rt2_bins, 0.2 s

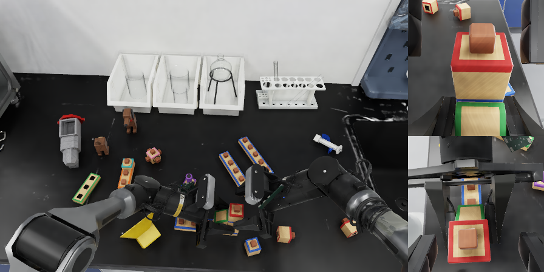R 314 -44 143, 3 70 -72, 100 -3 1, 63. L 309 -21 91, -3 -90 -44, -100 3 1, 31. Camera -1 24 766, 65 3 -76, 5 -100 0

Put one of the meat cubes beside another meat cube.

0 128 128 128 128 128 128 93 128 128 128 129 128 128 255
